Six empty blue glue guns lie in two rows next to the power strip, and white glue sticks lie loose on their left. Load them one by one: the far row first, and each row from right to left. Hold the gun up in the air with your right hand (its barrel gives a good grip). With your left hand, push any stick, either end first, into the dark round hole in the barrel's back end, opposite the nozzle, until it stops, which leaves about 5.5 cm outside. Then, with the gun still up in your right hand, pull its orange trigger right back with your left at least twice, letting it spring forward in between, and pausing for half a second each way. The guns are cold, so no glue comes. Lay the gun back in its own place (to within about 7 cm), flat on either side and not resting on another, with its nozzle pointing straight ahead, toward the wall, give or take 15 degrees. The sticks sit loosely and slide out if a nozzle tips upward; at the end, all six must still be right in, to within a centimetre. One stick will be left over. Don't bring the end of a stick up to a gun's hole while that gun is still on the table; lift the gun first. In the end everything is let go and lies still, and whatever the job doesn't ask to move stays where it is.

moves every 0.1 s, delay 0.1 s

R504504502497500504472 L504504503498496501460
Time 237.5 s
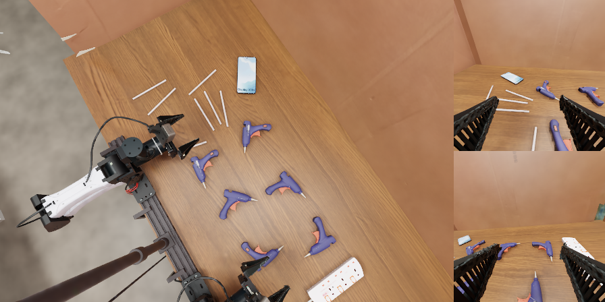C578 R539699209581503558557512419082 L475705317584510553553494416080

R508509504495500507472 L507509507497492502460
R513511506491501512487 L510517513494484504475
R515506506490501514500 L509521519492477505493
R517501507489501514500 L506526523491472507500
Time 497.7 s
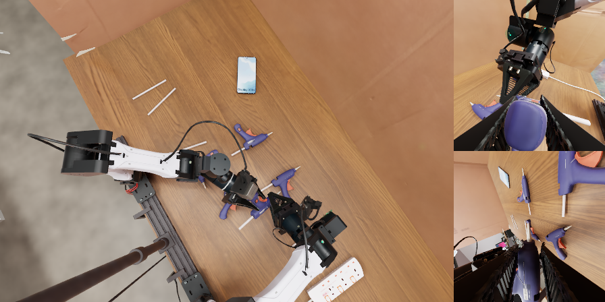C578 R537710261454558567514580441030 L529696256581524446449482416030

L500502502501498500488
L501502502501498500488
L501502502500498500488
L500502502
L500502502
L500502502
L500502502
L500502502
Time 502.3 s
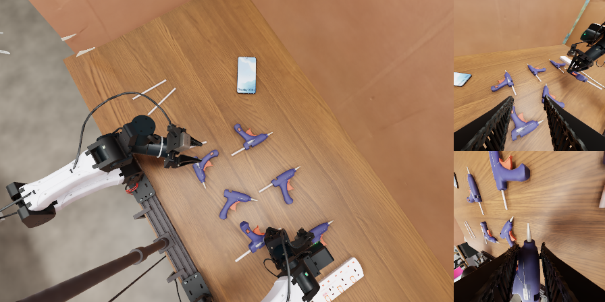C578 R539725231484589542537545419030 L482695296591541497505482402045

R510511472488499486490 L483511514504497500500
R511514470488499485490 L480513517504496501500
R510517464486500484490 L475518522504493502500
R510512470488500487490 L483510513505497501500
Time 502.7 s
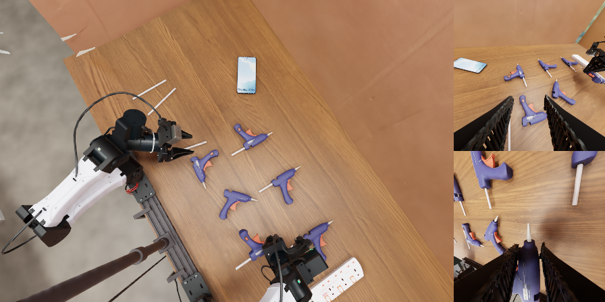C578 R540729223495594533542532415030 L474701305589545508518482403045

R510515473487499487490 L484509513506498500500
R510519474487499485490 L480512517506497501500
R508525470485500484490 L475517522506494502500
R507517475487500488490 L485511514506499501500
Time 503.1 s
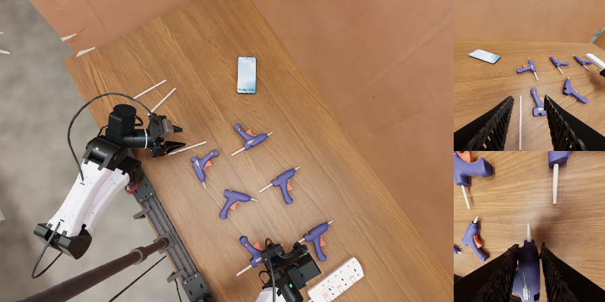C578 R541734217505596526544521413030 L467706311586547518528483406045

R507517481489500491490 L485511514507500501500
R508519488492499491490 L482514517506497502500
R505524490492499493490 L476519523505494503500
R502520490492499496490 L484513515505498502500
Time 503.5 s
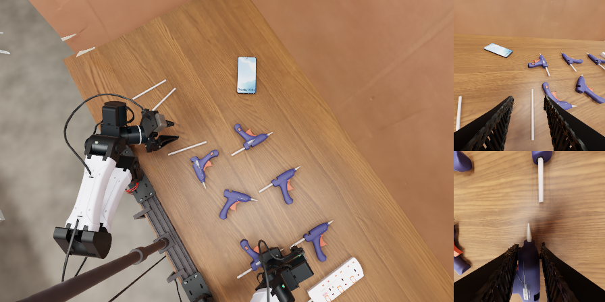C578 R542740215513597522545514412030 L460711317583549526537486408045

R502516491493499498490 L484513516505498502500
R502514492494499498490 L481515519506496502500
R502514493494499498490 L475520524505493503500
R501512492494499498490 L483513517505496503500
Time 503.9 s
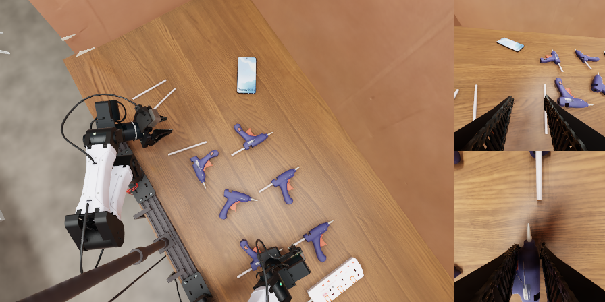C578 R542743214513597521545513412030 L453717324579551534545488412045

R501511493494499498490 L483513517505496503500
R502510493494499498490 L479515521505494503500
R502510494494499499490 L474520525503491503500
R502510493494499499490 L482515516502495503500
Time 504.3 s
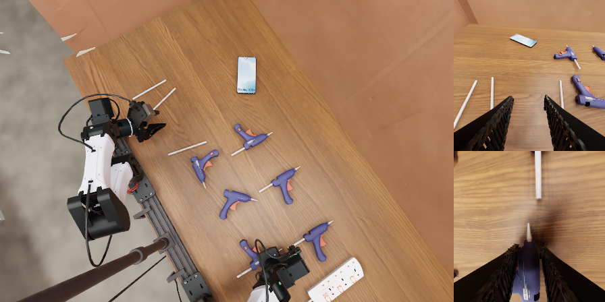C578 R542744214513597521545513412030 L446721332574552542553493416045

R502509494495499498490 L481515516501494503500
R502509494495499498490 L477518521502492504500
R501509493495499498490 L472522524501490505500
R501509493495499499490 L473524521499491504500
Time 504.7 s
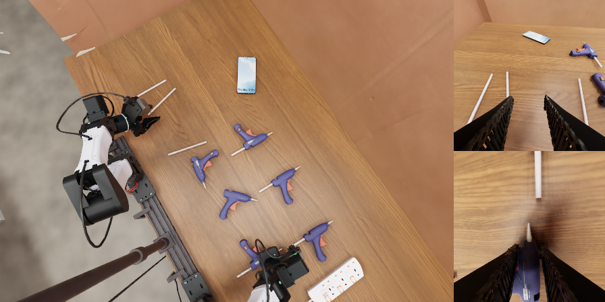C578 R542745214514597521545513412030 L439726339569553550560497420045

R501508493495499499490 L474523520499491504500
R502507493494499499533 L483516512499494503500
R502507493495499498533 L491509504498497502500
R502507494495499498526 L496504501
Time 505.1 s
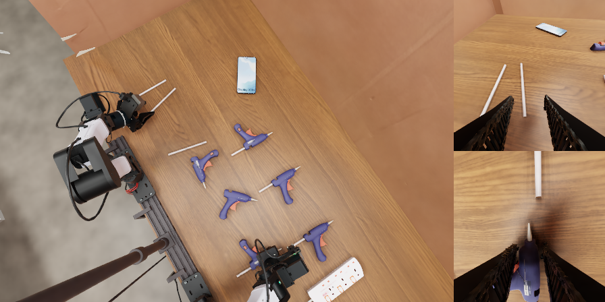C578 R543745214514597520545512412061 L433731344564555553565498424045

R502505494495499499500 L496503501
R500504495496500499500 L496502501
R500504495496500500500 L496501501
R504499498497500500500 L497501502
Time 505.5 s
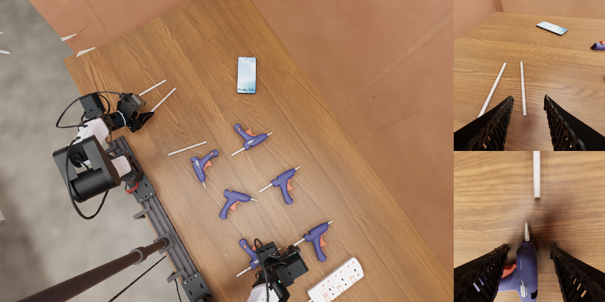C578 R543746214515597519546510412062 L433732344564555553566497425045

R509494501 L498500501
R510485502
R510477503 L499498502
R511472506502501497500 L500498502
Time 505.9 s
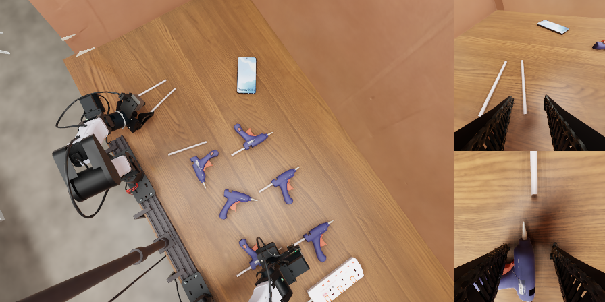C578 R542745212510599513546507411062 L433732343563556553566497425045

R514470510504501495500 L500498502
R513470510505501495500 L500498502
R513470511506500495500 L500498501
R513470511506500494500 L500498502
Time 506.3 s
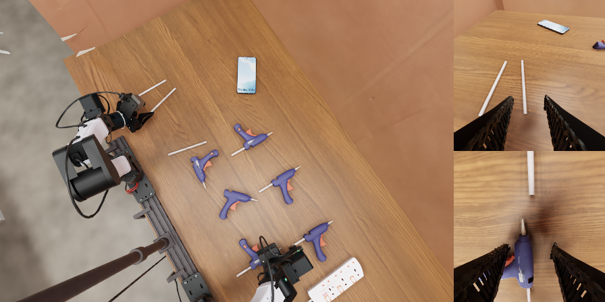C578 R543741212510599511546506411062 L433732343563556553566497425045

R512471511506500494500 L500498502
R511472510506500495500 L500498501
R511472510506500495500 L500498501
R511475510506500495500
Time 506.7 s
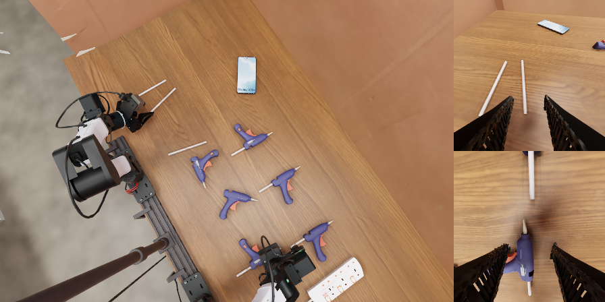C578 R544738212510599511546505411062 L432732344563556553566497425045

R510477510506501494500
R510479509506501495500
R509480509506501495500
R509481509506500495500
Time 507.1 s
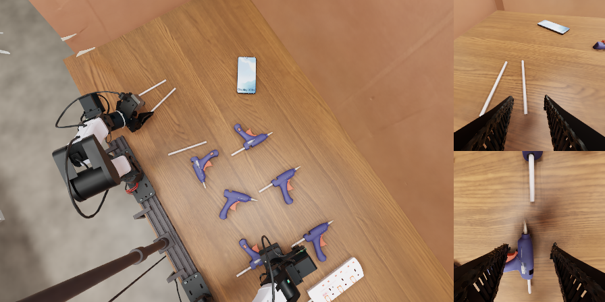C578 R544738212510599511546505411062 L432732344563556553566497425045

R509481509506500495500
R507484508505500496500
R504490505504500498500
R500496503
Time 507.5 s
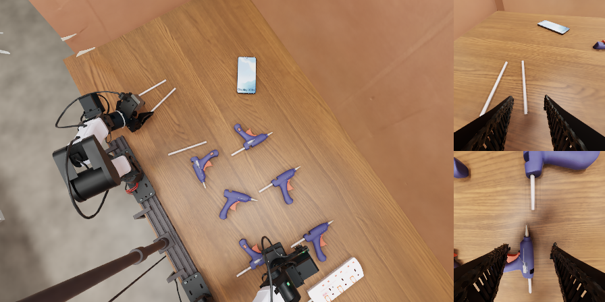C578 R546733214515598515546506412062 L432732344563556554566497425045

R499499502
R499499502
hold
hold
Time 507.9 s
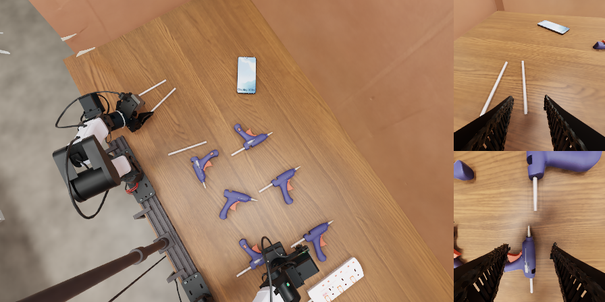C578 R546733215514598516546508412062 L432732344563556554566498425045

hold
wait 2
R494500509499504500500
R488500518499508500500
R481499527498514500500
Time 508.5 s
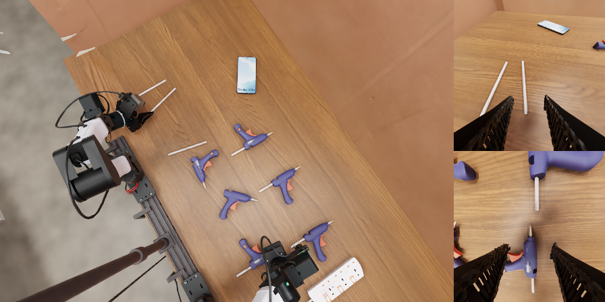C578 R543733219514598517545509411062 L432732344563556554566498425045

R479499530497519500500
R484499525497520499500
R486500524496523499500
R484503525495525499500
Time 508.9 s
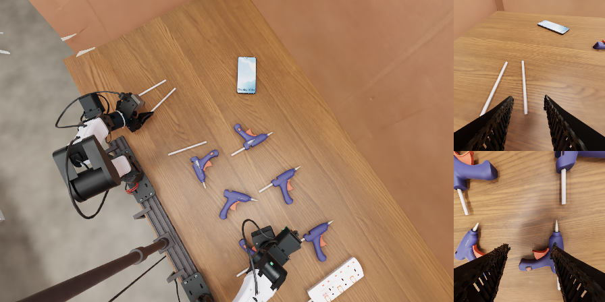C578 R536731229515598515535509407062 L432732344563556554566498425045

R484506525495524499500
R484508525495525499500
R484507525494526499500
R485507525495524499500
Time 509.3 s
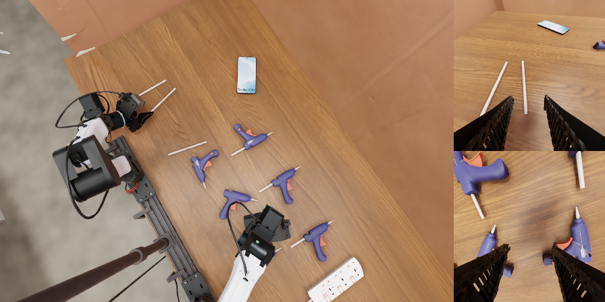C578 R529730240516598509518506402062 L432732344563556554566498425045

R485507526495524498500
R484507527495524497500
R485508526495523497500
R486508525496522497500
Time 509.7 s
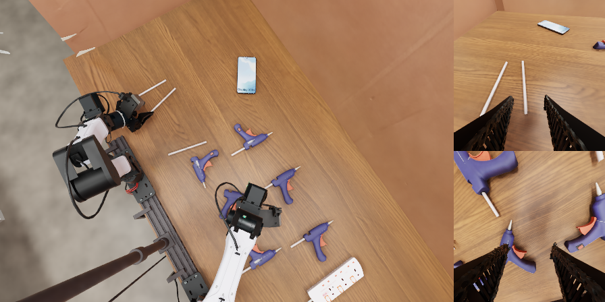C578 R522730251517599504500504400062 L432732344563556554566498425045

R488508521496521497500
R490508519496518496500
R492509515496516496500
R496510509496512496500
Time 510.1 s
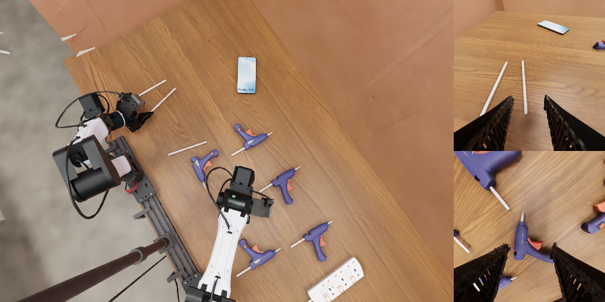C578 R516729259517599500483503401062 L432732344563556554566498425045

R498511506496510497500
R498511505495508497500
R498511505495507497500
R497511505495506497500
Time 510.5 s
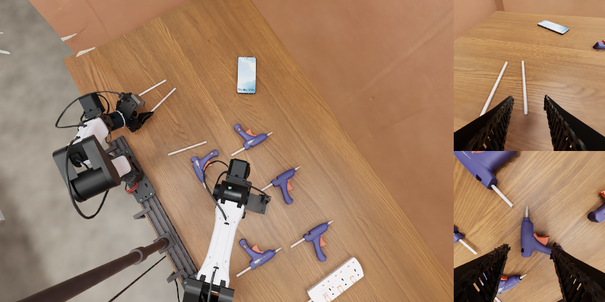C578 R515729262516599498477502403062 L432732344563556554566498425045

R498511504495505497500
R498511505495505496500
R498512504495505496500
R500512501496504496500
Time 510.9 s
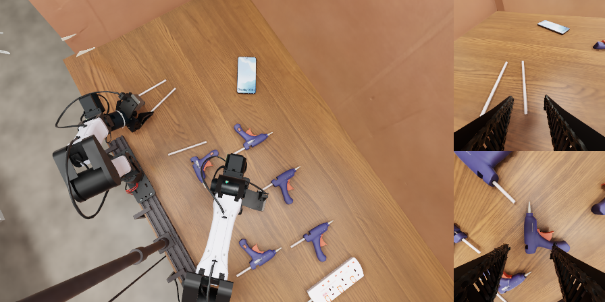C578 R513728264516599497473501404062 L432732344563556554566498425045

R502512498496503497500
R503512497495502497500
R503512497495501497500
R503512497495501497500
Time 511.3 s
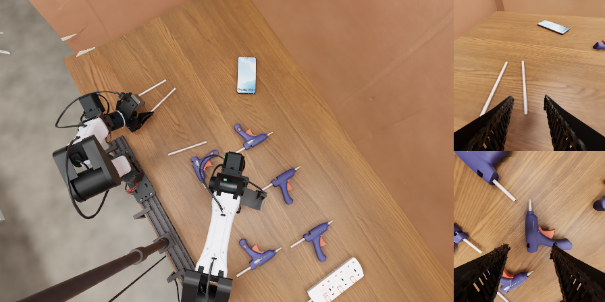C578 R513728265516599497471502404062 L432732344563556554566498425045

R503512496495501497500
R503510497496501497500
R502505498498500498500
R501502498
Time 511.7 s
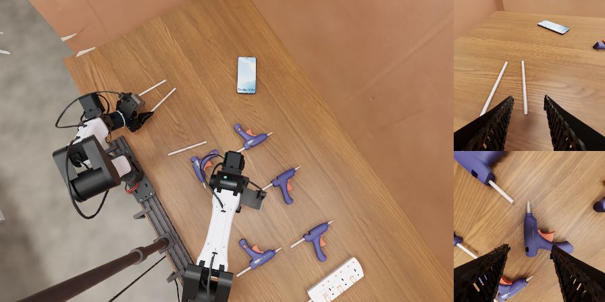C578 R513731264518598493471499404062 L432732344563556554566498425045

hold
hold
R499501499
R499501499
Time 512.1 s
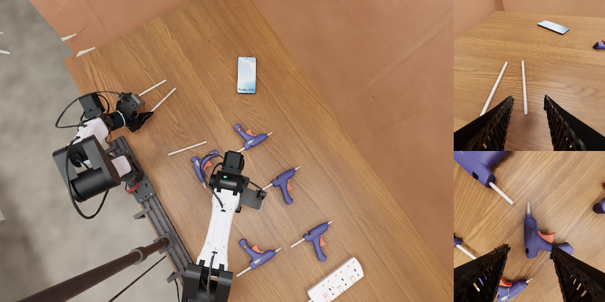C578 R514731264519598493471499404062 L432732344563556554566498425045

R499501499
R499501499
R499501498
R499501498
R499501498
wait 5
R506506497 L502507505505500501500
R513513494500501500500 L504514510509500503500
R519522491500502500500 L508524506507499501500
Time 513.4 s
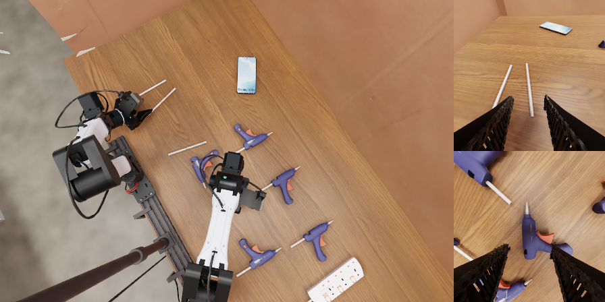C578 R514734263519598493471499404062 L431731350560551562565514425045

R524528489500503500500 L512534497501498499500
R519529490 L509535493492497496500
R511529492 L506536488484497494500
R505523495 L503531489484497495500
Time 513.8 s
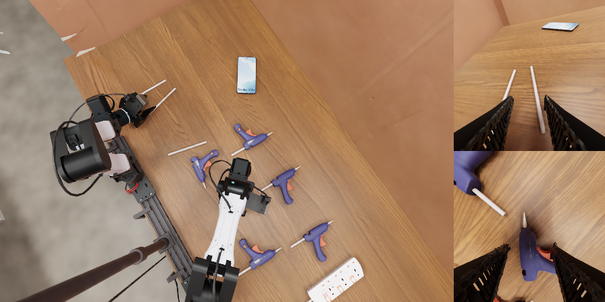C578 R518742261519598494469500405062 L434738350562549561565512425045

R504517496 L501524493488497497500
R504511498 L500517496491498498500
R505510498 L499514498492498499500
R504510498 L499511499494498499500
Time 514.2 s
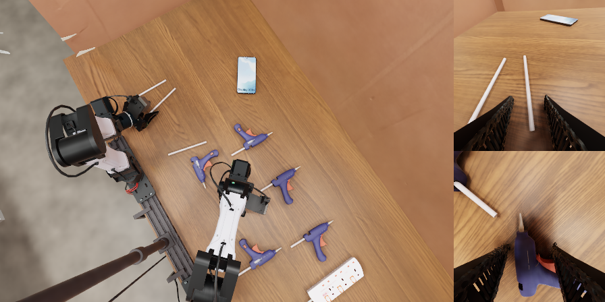C578 R518745261519598494469500405062 L434743349563553557565503424045

R504510497 L499511498494498499500
R504510497 L499511498494498500500
R504510497 L499510499495499500500
R504510497 L499508499496499500500
